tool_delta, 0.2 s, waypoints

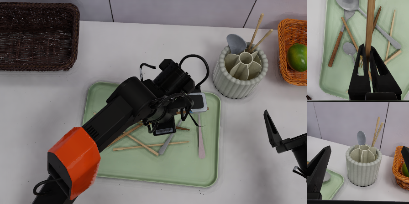R 286 690 230, -33 -7 94, 94 -1 33, 96. L 40 802 249, 28 94 18, 13 15 -98, 5. Camera 925, 0 94 33, 100 0 0

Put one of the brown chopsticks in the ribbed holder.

R500500500500500500501 L549472464517528488495
